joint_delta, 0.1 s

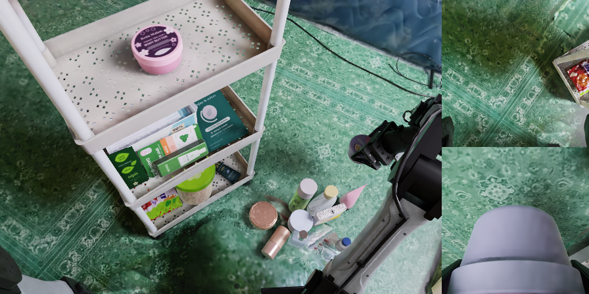R joints -40 128 90 -48 -28 96, 377 -441 180, 33 33 -88, -70 71 0, 76. L joints 41 90 110 -89 18 36, 269 395 489, 46 -1 -89, 2 -100 2, 98. Camera -35 -34 945, 49 -2 -87, -4 -100 0

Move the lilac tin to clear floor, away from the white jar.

R540643668504487563496 L500500500500500500501
